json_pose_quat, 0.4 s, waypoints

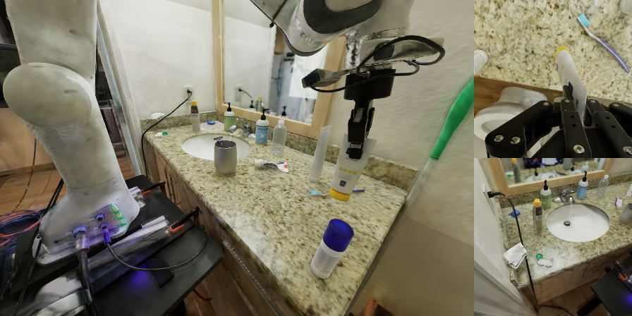R 415 -474 179, 0 -15 -99, 100 2 0, 11. Camera -17 -508 327, 66 61 -44, 68 -73 2
{"arm": {"position": [0.415, -0.474, 0.179], "rotation": [0.051, 0.699, 0.711, -0.052], "gripper": 0.011}}

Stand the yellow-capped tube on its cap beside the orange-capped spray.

{"arm": {"position": [0.430, -0.390, 0.184], "rotation": [0.052, 0.668, 0.741, -0.047], "gripper": 0.000}}
